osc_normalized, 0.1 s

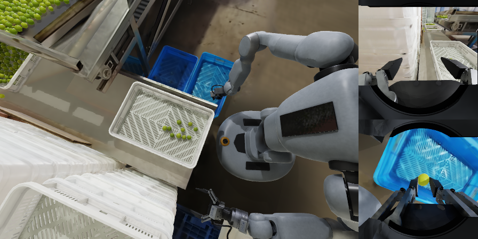R 207 -407 -212, 20 -18 -96, 15 -96 22, 29. L 409 322 279, 92 -26 -29, -27 -96 1, 98. Camera 479 141 1103, 2 -24 -97, -100 -5 0

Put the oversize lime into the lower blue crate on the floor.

[-0.007, -0.003, -0.121, 0.000, 0.000, 0.000, 0.62, 0.000, 0.000, 0.000, 0.000, 0.000, 0.000, -1.00]
